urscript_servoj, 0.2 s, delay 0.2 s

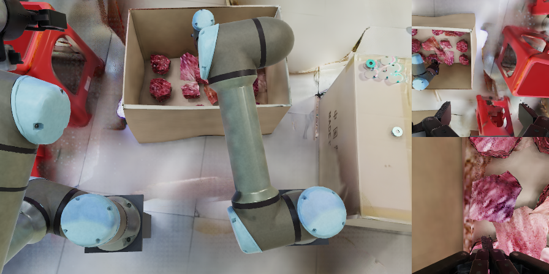R joints 100 -20 79 -158 -91 -82, 707 -14 121, 15 0 -99, -99 -4 -15, 0. L joints 72 -127 112 -103 -82 -16, 368 322 814, 48 0 -88, 0 100 -1, 88. Camera -47 4 1377, 29 -1 -96, -4 -100 0
servoj([1.7419, -0.3470, 1.3758, -2.7653, -1.5955, -1.4286]) # right
rq_move(255) # right
servoj([1.2620, -2.2209, 1.9579, -1.7941, -1.4381, -0.2723]) # left
rq_move(0) # left

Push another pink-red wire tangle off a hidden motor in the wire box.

servoj([1.7403, -0.2875, 1.3245, -2.7750, -1.5954, -1.4301]) # right
